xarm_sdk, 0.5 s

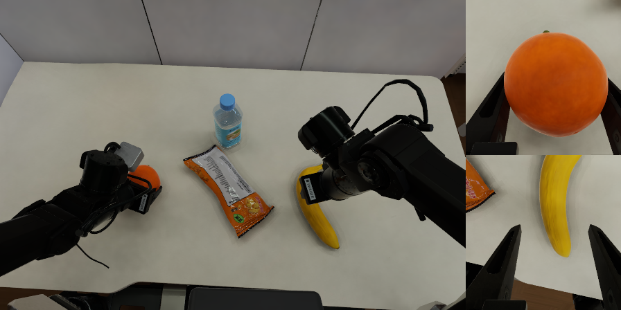R 250 -150 111, 17 5 -98, 29 -96 0, 62. L 273 216 43, 58 -21 -79, -35 -94 0, 69. Camera 56 10 665, 43 2 -90, 5 -100 0
right.set_servo_cartesian([250.2, -149.6, 111.4, -179.9, -10.1, 16.7])
right.set_gripper_position(540)
left.set_servo_cartesian([273.2, 215.8, 42.8, -179.6, -38.1, -20.6])
left.set_gripper_position(600)

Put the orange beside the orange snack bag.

right.set_servo_cartesian([250.3, -149.7, 111.3, -179.9, -10.1, 16.6])
right.set_gripper_position(543)
left.set_servo_cartesian([276.2, 215.1, 28.5, -179.5, -37.9, -20.5])
left.set_gripper_position(250)
